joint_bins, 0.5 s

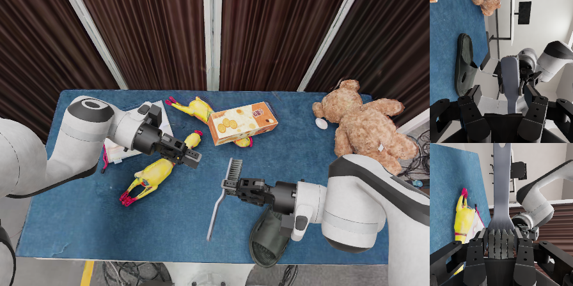R joints 17 -6 -19 -159 91 104 78, 377 -39 229, 17 97 -18, 13 16 98, 36. L joints 26 23 -22 -123 -59 89 8, 447 55 221, -33 -93 -16, -3 -16 99, 61. Camera 232 -6 890, 37 1 -93, 5 -100 0

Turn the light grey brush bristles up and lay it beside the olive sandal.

113 95 127 125 71 162 178 1 121 114 132 127 144 151 133 255
